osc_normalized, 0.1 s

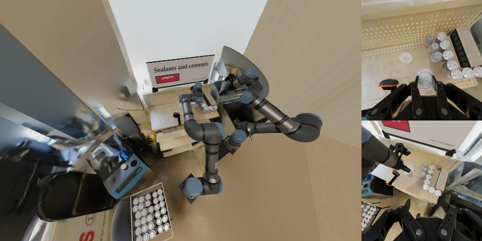R 366 -428 427, 49 -1 -87, -3 -100 0, 87. L 612 -301 224, 27 -20 -94, -59 -81 0, 41. Camera 31 403 1072, 44 -39 -81, -66 -76 0

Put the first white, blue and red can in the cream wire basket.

[0.000, 0.000, 0.000, 0.000, 0.000, 0.000, -0.99, 0.030, 0.184, -0.012, 0.000, -0.003, 0.047, 0.40]
